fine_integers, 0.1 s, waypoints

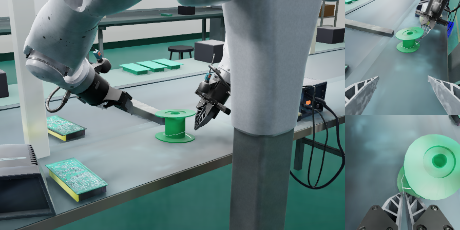R 227 12 39, 19 52 -83, 98 -8 17, 1. L 223 276 138, 27 -70 -67, -93 -36 0, 82. Camera -643 759 460, 76 -57 -32, -60 -80 0
22682,1212,3930,-20030,-19408,-7534,53,22253,27617,13774,20714,-14173,9229,8197

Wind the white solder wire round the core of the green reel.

23349,958,3938,-19046,-20202,-8016,0,22185,27625,13734,20714,-14124,9280,8260
